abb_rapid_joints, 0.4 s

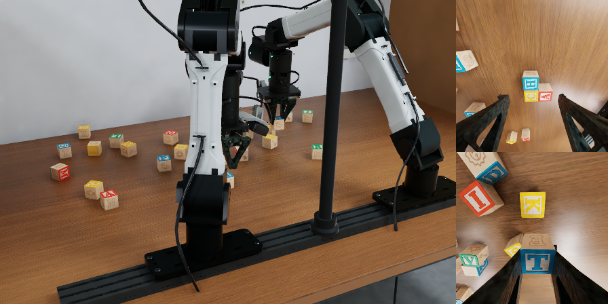R joints 12 129 106 -63 3 19, 445 -164 68, 8 -3 -100, -14 -99 2, 29. L joints -33 103 72 -61 0 57, 261 82 73, -5 4 -100, -100 -1 5, 74. Camera -704 541 548, 83 -40 -39, -44 -90 0
T_ROB_R: MoveAbsJ [11.8,128.7,105.8,-62.8,2.8,19.2], vmax, fine, tool0;
T_ROB_R: g_MoveTo 29.2;
T_ROB_L: MoveAbsJ [-32.8,103.4,71.5,-60.9,-0.4,57.2], vmax, fine, tool0;
T_ROB_L: g_MoveTo 73.7;

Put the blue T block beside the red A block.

T_ROB_R: MoveAbsJ [26.8,116.0,90.0,-58.7,4.0,31.4], vmax, fine, tool0;
T_ROB_R: g_MoveTo 18.3;
T_ROB_L: MoveAbsJ [-12.8,94.4,67.6,-63.6,-0.5,74.8], vmax, fine, tool0;
T_ROB_L: g_MoveTo 61.0;
